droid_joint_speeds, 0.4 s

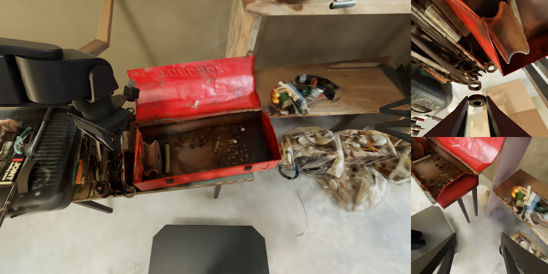R joints 6 61 -11 -94 -69 57 50, 459 -369 1041, 44 63 -64, 83 -56 0, 56. L joints 86 -50 -112 119 97 43 -78, 413 243 995, -29 11 -95, -42 -91 2, 22. Torso joints 20. Base. Camera 217 24 1367, 50 0 -87, 1 -100 0

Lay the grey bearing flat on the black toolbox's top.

[0.00, 0.00, 0.00, 0.00, 0.00, 0.00, 0.00, 0.44, 0.33, -0.77, -0.34, -0.19, -0.42, -1.38, -0.14, 1.00, 0.000, 0.000, 0.000, 0.000]
